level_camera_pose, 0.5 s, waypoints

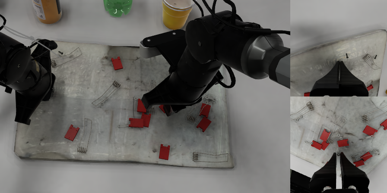R 91 653 306, -15 99 -3, 89 15 44, 7. L -139 683 344, 12 96 25, 22 -27 94, 0. Camera 710, 6 89 44, 100 -7 0
R523663327485599497589515544007 L465671336512596525522473594000

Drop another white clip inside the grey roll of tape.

R557656358499600508586497551000 L464674334510597522522477595000
